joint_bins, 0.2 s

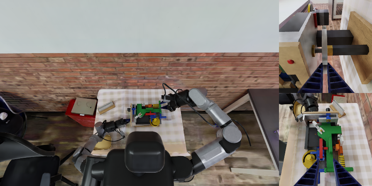R joints -90 -86 73 -94 39 -68 22, 393 -158 354, 1 70 -71, 100 0 2, 29. L joints -17 36 -32 -68 150 59 -54, 361 46 125, 27 -96 0, 0 0 -100, 10. Camera 25 -4 1296, 45 0 -89, -1 -100 0

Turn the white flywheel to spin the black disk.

128 128 128 128 128 128 128 75 133 128 128 122 128 124 129 7
